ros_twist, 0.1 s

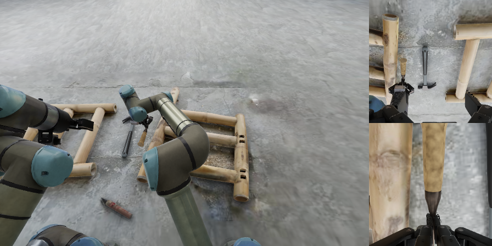R 677 183 94, 12 -12 -99, 12 99 -10, 4. L 381 338 421, 49 1 -87, -2 100 1, 88. Camera -55 -69 935, 67 1 -75, 0 -100 -1

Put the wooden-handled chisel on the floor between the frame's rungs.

right_twist: {linear: {x: 0.000, y: 0.000, z: 0.049}, angular: {x: 0.00, y: 0.00, z: 0.00}}
right_gripper: {position: 0.000}
left_twist: {linear: {x: 0.000, y: 0.000, z: 0.000}, angular: {x: 0.00, y: 0.00, z: 0.00}}
left_gripper: {position: 0.088}
